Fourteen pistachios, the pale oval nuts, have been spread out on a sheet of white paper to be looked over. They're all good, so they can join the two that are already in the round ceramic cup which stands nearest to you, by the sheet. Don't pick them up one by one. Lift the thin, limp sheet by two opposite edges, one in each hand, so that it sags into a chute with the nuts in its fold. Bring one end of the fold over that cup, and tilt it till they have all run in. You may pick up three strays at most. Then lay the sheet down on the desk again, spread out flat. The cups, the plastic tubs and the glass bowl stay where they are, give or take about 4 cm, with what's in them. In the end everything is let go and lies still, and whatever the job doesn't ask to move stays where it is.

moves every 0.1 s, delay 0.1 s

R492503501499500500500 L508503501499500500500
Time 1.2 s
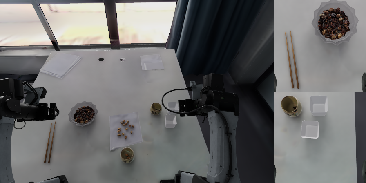C551 R560643338496589545600501506098 L398642332497588547600500507098

R485507503497500500500 L516507502497500500500
R474513504495500500489 L527512504495499500488
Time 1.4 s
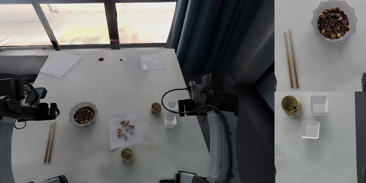C551 R558643338496589545600501507098 L399643332498589546600499507098

R468519506493501500489 L532516505494497500488
R475518505493502499495 L524514504494496500495
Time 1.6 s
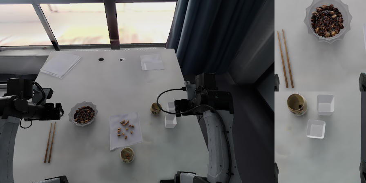C551 R553644338495590543600501510090 L405645333500590543600498504089

R476519506493504499490 L523515504494494501490
R473520507493504499490 L526516505494495501490
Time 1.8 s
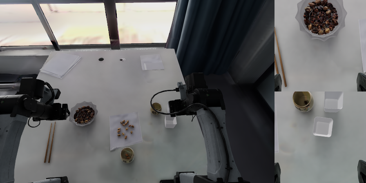C551 R548647339495592539599501511085 L410648334500592540600498505084

R469522507493503499495 L531519505493495501495
R468524508493504499490 L531521506493494501490
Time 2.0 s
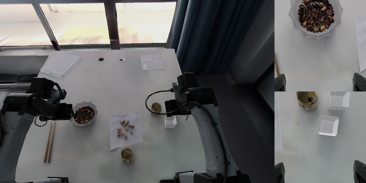C551 R543650340495594535599501511078 L416650334500593536600498505077

R468525507493504499490 L531522506493494501490
R469525506493504499495 L530522506494494501500
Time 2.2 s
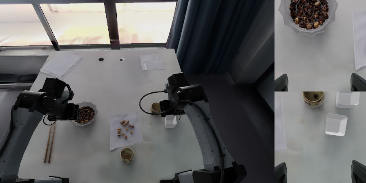C551 R537654341495595531599501512071 L422654335500595531600498505070

R470527506492503498489 L529523507494495501490
R469528506492503498490 L530524507494495501490
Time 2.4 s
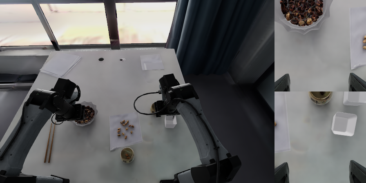C551 R532658341496596527599501512066 L428658335500596526600498507065

R470528507493503498495 L529525507494495501495
R470529506493503499490 L529527506494496501490
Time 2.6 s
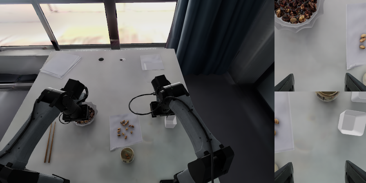C551 R526662342497598522599500512059 L433662336500598522600499508058

R471530506493502499490 L528528506494496501490
R472531505493502499495 L528529505494496501495
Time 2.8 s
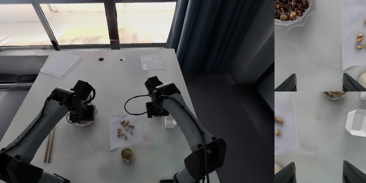C551 R521667343498598518599500512052 L438667337499598518600499509051

R473533504493502499490 L527531504494497500490
R474535503493501500490 L526534503493497500490
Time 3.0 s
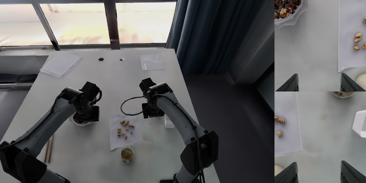C551 R517672344499599514599499512047 L442672338498599514599500510046

R475536502493501500500 L525534503493497500500
R477540500492501500492 L524536502493498499492
